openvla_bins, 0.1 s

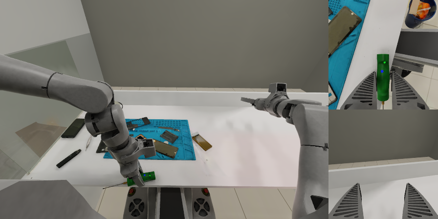R 512 -53 753, 19 -18 97, 98 12 -17, 119. L -96 287 551, 15 78 61, 25 57 -78, 41. Base. Camera 581, 0 -81 -59

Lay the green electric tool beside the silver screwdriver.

128 128 128 128 128 128 253 128 128 129 128 128 128 68 128 128 128
